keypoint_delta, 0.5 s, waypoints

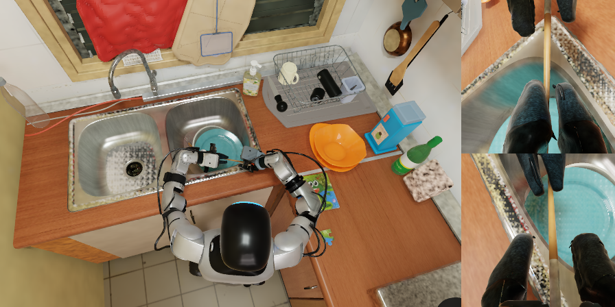R 58 946 464, -73 63 27, 22 -15 96, 29. L -1 954 479, 89 43 16, -12 55 -82, 5. Camera 1010, 2 88 47, 100 -2 0

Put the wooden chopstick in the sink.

R523469489508524453518509534 L491499498494505526490511519
